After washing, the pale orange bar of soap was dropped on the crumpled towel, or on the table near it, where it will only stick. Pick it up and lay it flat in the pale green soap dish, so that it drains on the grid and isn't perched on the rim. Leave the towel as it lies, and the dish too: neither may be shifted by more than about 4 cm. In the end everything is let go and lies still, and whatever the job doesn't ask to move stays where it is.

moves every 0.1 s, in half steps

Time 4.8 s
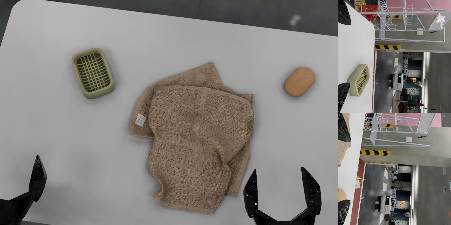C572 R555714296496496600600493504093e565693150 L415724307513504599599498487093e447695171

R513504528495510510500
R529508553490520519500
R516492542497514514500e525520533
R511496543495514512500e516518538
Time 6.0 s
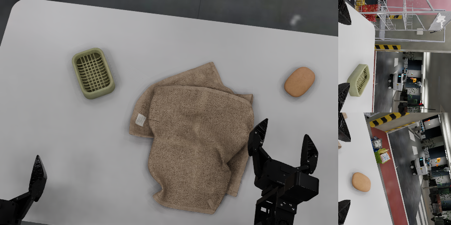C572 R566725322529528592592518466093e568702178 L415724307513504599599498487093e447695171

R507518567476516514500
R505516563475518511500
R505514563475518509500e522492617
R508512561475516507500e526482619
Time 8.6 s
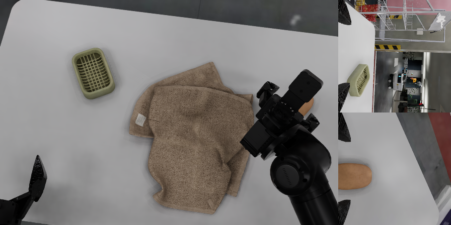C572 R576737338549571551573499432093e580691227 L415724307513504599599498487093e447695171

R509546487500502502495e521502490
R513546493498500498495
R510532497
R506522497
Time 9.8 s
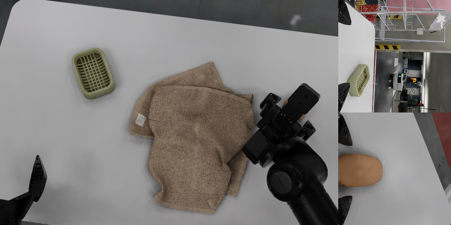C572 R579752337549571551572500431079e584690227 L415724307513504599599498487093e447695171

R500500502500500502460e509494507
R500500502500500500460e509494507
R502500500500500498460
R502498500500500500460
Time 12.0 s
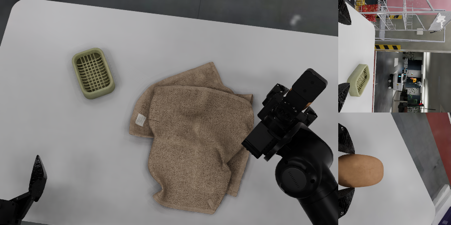C572 R575732336549570552572501431058e588688229 L415724307513504599599498487093e447695171

R478492496500472500490 L555474508491524511500
R486492497500478500490 L546474507495520510500e438472479
R486492495500478500490 L548476505495520510500e422466480
R477490493500470500490 L566480505489528513500
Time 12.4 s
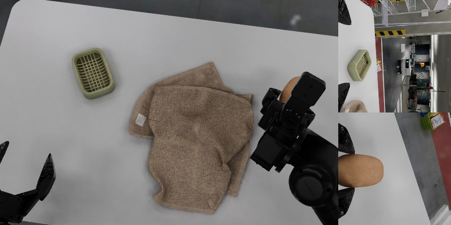C572 R571730335537571560585501448058e595687226 L426720308529512595596504471093e435689168

R486494495500478498490 L552480505493522509500
R484494496500478498490 L550478505493522509500e438470501
R476492495500470500490 L562480507489526511500e425464508
R486488499500480500490 L552478505495522510500
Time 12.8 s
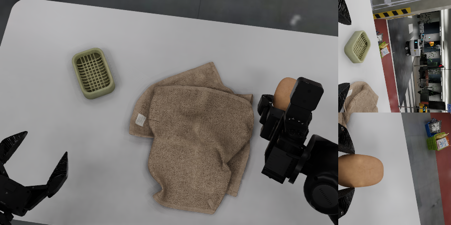C572 R567729334526571566593500464058e601686224 L437715310542520588589509455093e423684169

R486488499502480498490 L552480505495520510500
R476488497500470498490 L562482505489524511500
R486492497500478498490 L550476505495520508500
R486486501502478498490 L550478507495522510500
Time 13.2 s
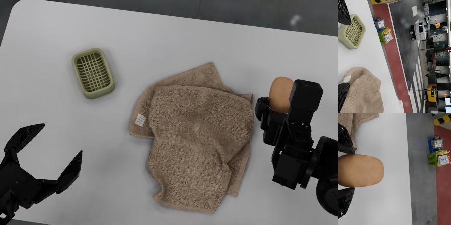C572 R562727333514571569598499480058e606683224 L447712311553528580581511442093e415681173

R476490495500470498490 L561480509491526511500
R488490499500480500490 L551474509495520508500
R486488499500480500490 L551480507495520510500
R476490495500470498490 L564480507491526511500
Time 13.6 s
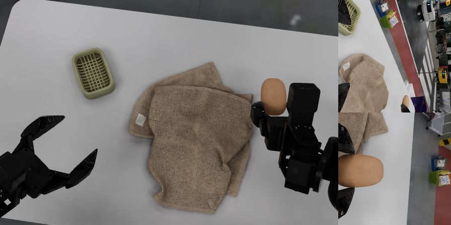C572 R558726332501571570600499499058e611680224 L458709312563537569570512430093e408678182

R486490499502478498490 L551476507495522508500
R488490499502480498490 L549480509495520510500
R476490495500470498490 L561484509491526511500
R486490501500478498490 L551478507497522508500
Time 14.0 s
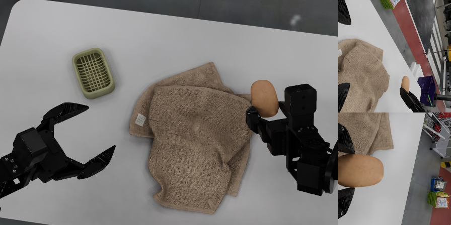C572 R554725331489571569598498518058e615676225 L468705314570544556557513419093e401675195

R488488501502480498490 L550484507495520510500
R478492496500472498490 L564488507489526511500
R486492499500480498490 L549482509495520510500
R488490501500480498490 L547488509495520510500
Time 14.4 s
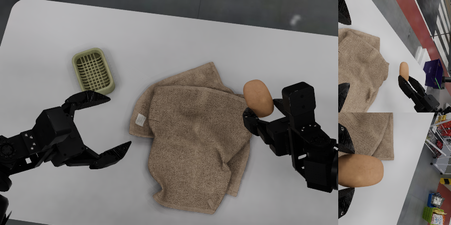C572 R549724330478572566594498534058e618672227 L479702315574552543544511411093e397671210

R478492496500470500490 L564492507491526511500
R488492501502478498490 L547488509495520510500
R490492499500480498490e505488509 L549492509495520510500
R477494493498472498490e505484511 L564498507491524511500
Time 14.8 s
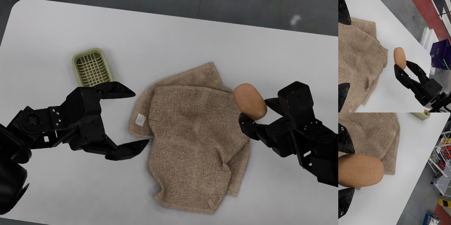C572 R546723328468572561587498549058e620669228 L488701316576558529530508405093e397667224

R486490503502480498490 L549494509495518510500
R486490501502478498490 L551504509495520508500
R481494494500470500490 L561518509491526511500
R488492501500480500490 L550512507493520507500
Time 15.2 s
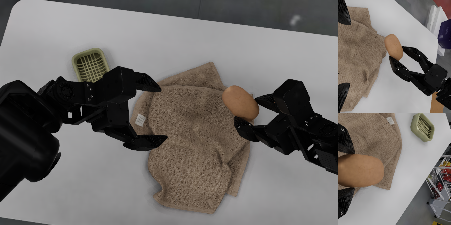C572 R541721327456572553575497566058e621664231 L500703317575565512512505401093e405667240

R490494501500480498490 L524502503498508502500
R476494495500468498490 L504502500
R474490495500464498490
R476492497500466498490
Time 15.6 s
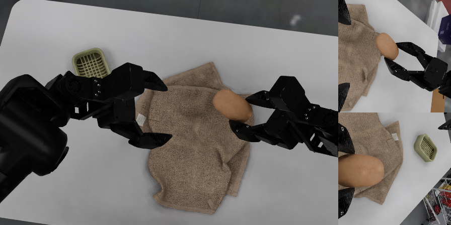C572 R536720325445573541558497582058e621659235 L502703318575566510510504401093e407667243

R474492497500466498490
R474492495500464496490
R474492495500464498490
R474492495500466498490
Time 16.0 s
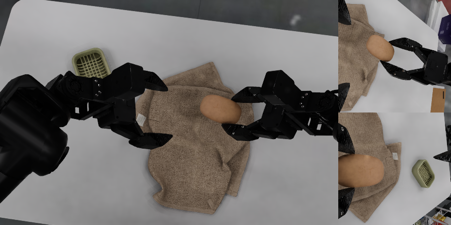C572 R529719323437573525534497594058e618655240 L502703318575566510510504401093e407667243

R476496495500466498490
R472494495500464498490
R478496498500468498490
R482496498500474498490
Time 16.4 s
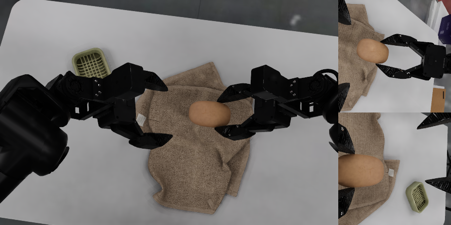C572 R524718321433574510511497599058e613652245 L502703318575566510510504401093e407667243

R488498499500480498490
R492498501500488498490
R494498501500490498490
R490496499500486500490e481506510
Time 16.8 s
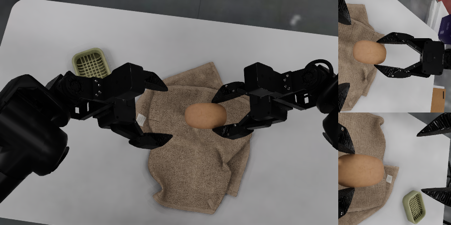C572 R522718321433575501498497600058e609651248 L502703318575566510510504401093e407667243

R486496499500482500490e475506511
R486498499500484500490
R492500499500490500490
hold
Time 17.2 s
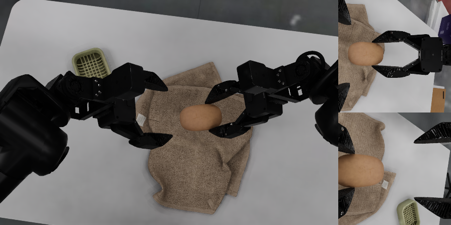C572 R519717320433574495489497599058e605652250 L502703318575566510510504401093e407667243

hold
hold
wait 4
L524518505500500500494
L543534509500500500494
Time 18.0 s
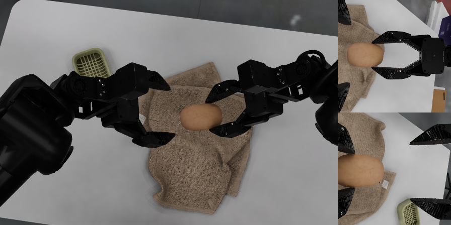C572 R519717320433574494489497599058e605652250 L505705319574566511511504401091e408668244

L544532501500502498495
L532530501500500498493
L524530505500500500495
L520532500
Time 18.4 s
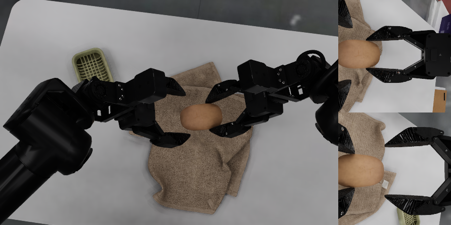C572 R519717320433574494489497599058e605652251 L511711319575566511510504401084e413672245

L516524502
L510514501
L506512501
L506512503
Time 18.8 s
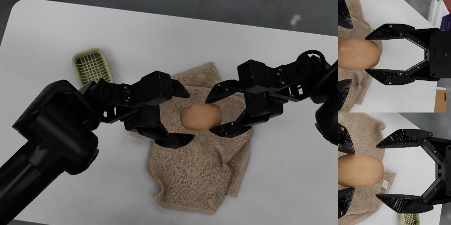C572 R519717320433574494489497599058e605652251 L513715320575566510510504401083e415674246

L506516501
L506516499
L506516499
L506514499
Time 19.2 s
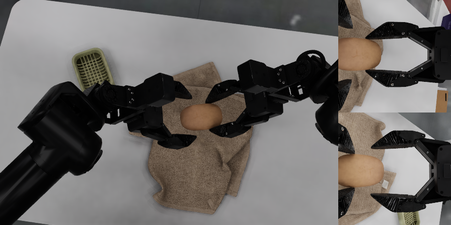C572 R519717320433574494489497599058e605652251 L514717320575566511510504401083e416674246

L502508500500500498460
L500504500500500500460
L498502500500500500460
L500498500500500500460
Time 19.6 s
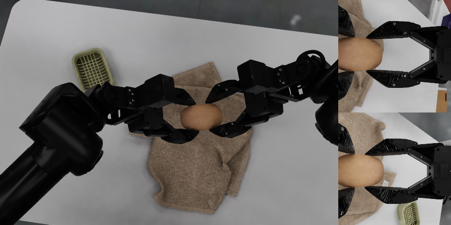C572 R519717320434575494489497599058e605652251 L514718320575565510510504401057e416675246

L500498500500500500460
L500498500500500500460
L500498500500500500460
hold
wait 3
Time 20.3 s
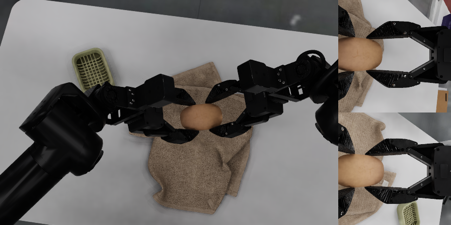C572 R519717320434574494489497599058e605652251 L514718320575566510510504401057e416675246

R500500500500500500526
R500500500500500500526
R500500500500500500524
R500500500500500500511
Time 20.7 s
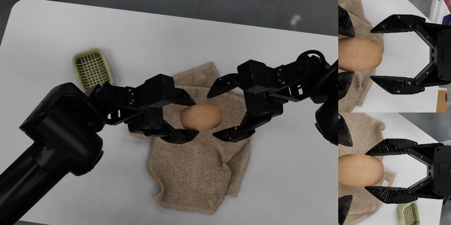C572 R519717320433574494489497599082e605652250 L514718320575566510510504401057e416675246

hold
hold
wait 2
R518482500
R534464500
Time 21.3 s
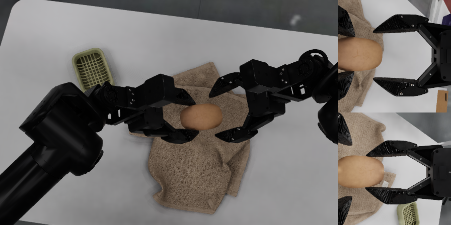C572 R521715320433574494488497599083e606651250 L514718320575566510510504401057e416675245

R552454500500500500505 L485502508500488500490
R555454494500500500505 L470502517498474500490
R547462495 L466506513498474500490
R545464493 L468504513498476500490
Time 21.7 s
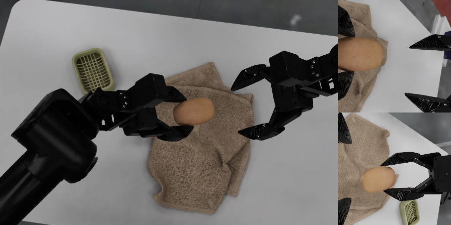C572 R531707319433574494488497599088e614647247 L509718323573565521525503403057e415677242

R554462488 L464506516496472502490
R551466489 L468504515498476502490
R550466487500500500505 L470502513498476500490
R552464483500500500505 L466504517498472500490
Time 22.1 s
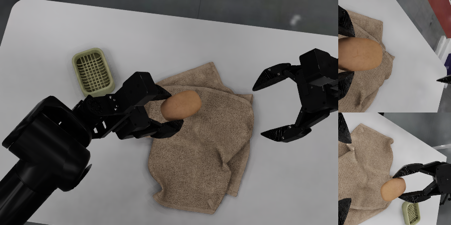C572 R542700316434574494488498599090e620644243 L502719327567567534544502410057e415680238

R550468487 L470504513498476500490
R525484493 L468504515498472500490
R504496496 L457506522498464500490
L455508521496462500490
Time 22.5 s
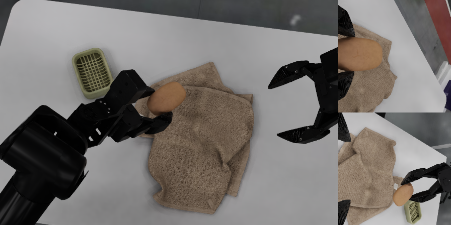C572 R547697315434575495489497599092e624642240 L494720331557568547563501423057e419685234

L455508521496462500490
L457506522496462498490
L455508521496462498490
L455510521498462500490
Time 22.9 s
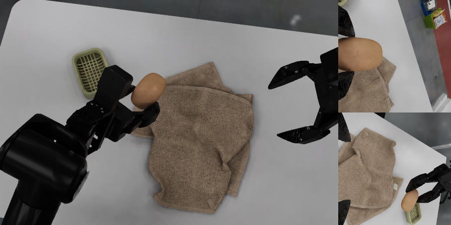C572 R547697315434575495489497599092e624642240 L486721335544569558580500440057e427691231

L455510521498462500490
L458512520496462500490
L457514522496462500490
L459514522496462498490e558514502
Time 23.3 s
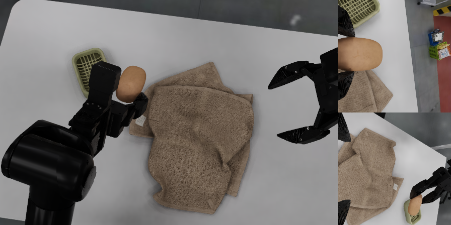C572 R547696315434575495489497599092e624642240 L475724340523570567595500468057e442697229

L459516522496462498490e554510502
L455520521496460500490
L460522520496462500490
L464524518496462498490
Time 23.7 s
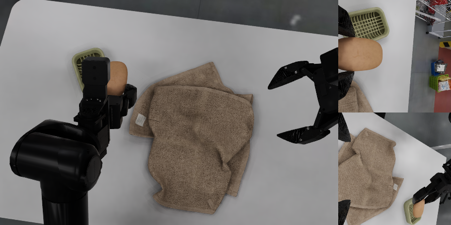C572 R547697315434575495489497599092e624642240 L466727344505572570600500493057e453699230

L462524520496462500490
L483516510498480498490e514498505
L487516509498482498490e502498504
L463524508496474504490
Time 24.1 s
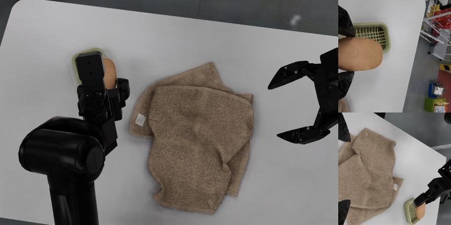C572 R547697315434575495489497599092e624642240 L460731348491572569599499514057e460699231

L479524508496478500490
L491512507498488500490
L490512503498490500490
L489512505500488500490e490500501
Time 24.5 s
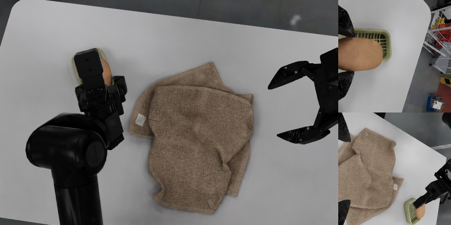C572 R547697315434575495489497599092e624642240 L457734349483573566597499526057e462698232

L488514503498488502490
L488516501498490502490
L493512505498490500490
L492512503498488500490e483498504
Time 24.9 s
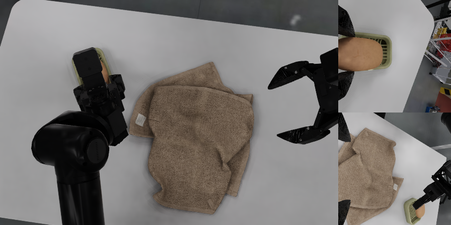C572 R547697315434575495489497599092e624642240 L455736350477574563594499535057e462698233

L494510503500492500490e477500504
L492510499
L498508496
hold
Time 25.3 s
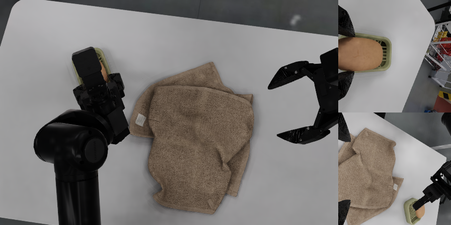C572 R547697315434575495489497599092e624642240 L454737351475574563593499537057e459698234

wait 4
L492508517
L487516531
L484514533500502502490
L489510525e457488524
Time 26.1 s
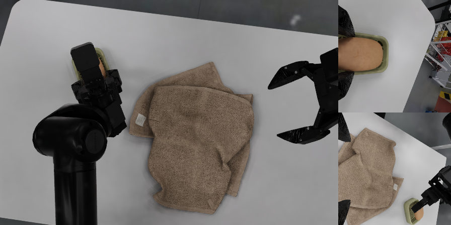C572 R547697315434575495489497599092e624642240 L452740355476574563593500537057e456696236

L492506519e456488517
L489510511
L497510508
L499510508
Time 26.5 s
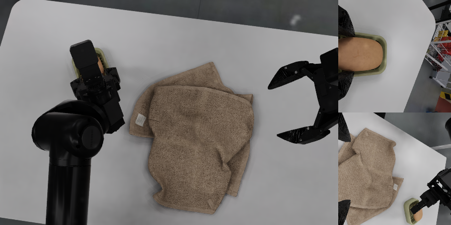C572 R547697315434575495489497599092e624642240 L450742357475574563593501536057e451695238

L499510510e473492509
L499510510e467490509
L493512507
L498506504
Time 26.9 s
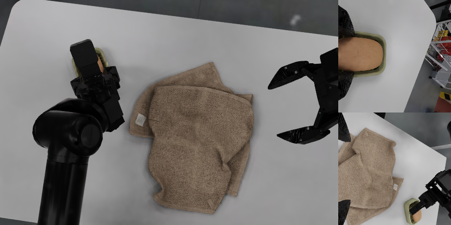C572 R547697315434575495489497599092e624642240 L450745359475574563593500537057e447694239

hold
hold
hold
L500502500498502500520
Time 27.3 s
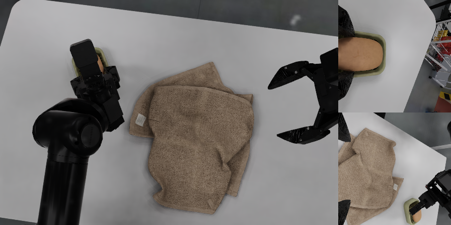C572 R547697315434575495489497599092e624642240 L450745359475574563593500537057e447694240

L500502500498502500520
L500502498500500498518
L502500498500500498508
hold
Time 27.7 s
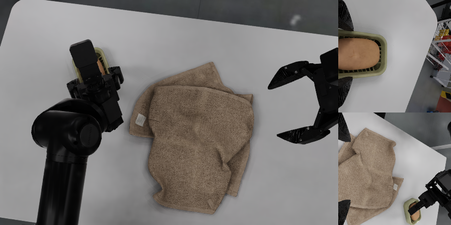C572 R547697315434575495489497599092e624642240 L450745359476574563593500536076e447694239

hold
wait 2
L502470496502500500508
L505444490504500500508
L510420481506498501514
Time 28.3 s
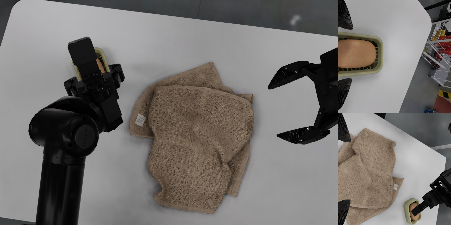C572 R547697315434575495489497599092e624642240 L450737357475573563593501536083e447694239

L511410471506498501511
L516404465506500501508e493504489
L514406461506500501500e491502491
L506446479
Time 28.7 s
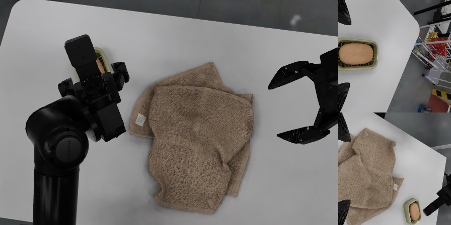C572 R547697315434575495489497599092e624642240 L453719350475571566593500536092e447695237

L503484494
hold
hold
hold
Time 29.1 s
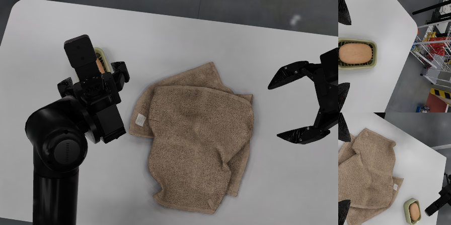C572 R547697315434575495489497599092e624642240 L453718350475571566593500536092e447695237

hold
hold
hold
hold
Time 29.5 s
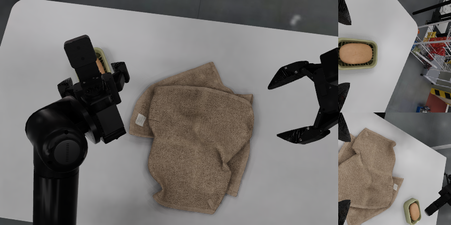C572 R547697315434575495489497599092e624642240 L453719349475571566593500536092e447695237

hold
hold
hold
hold
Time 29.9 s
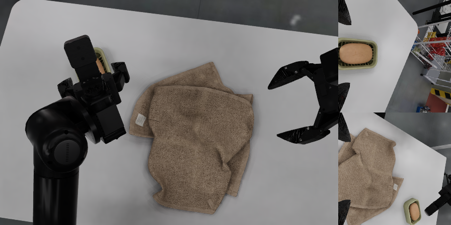C572 R547697315434575495489497599092e624642240 L453719349475571566593500536092e447695237

done
